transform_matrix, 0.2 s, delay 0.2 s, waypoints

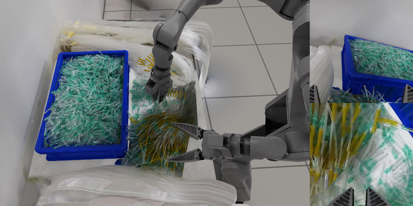R 482 -18 94, 6 0 -100, 94 -35 6, 17. L 360 257 244, 94 0 -35, 11 -94 31, 119. Camera 328 649 1068, 14 -55 -83, -97 -25 0
right matrix: 0.345 0.936 0.064 0.482 0.938 -0.346 0.000 -0.018 0.022 0.060 -0.998 0.094; gripper: 0.017
left matrix: 0.326 0.113 0.938 0.360 0.329 -0.944 -0.001 0.257 0.886 0.310 -0.345 0.244; gripper: 0.119

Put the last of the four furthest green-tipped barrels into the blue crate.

right matrix: 0.405 0.914 0.006 0.448 0.914 -0.405 -0.006 -0.021 -0.003 0.008 -1.000 0.071
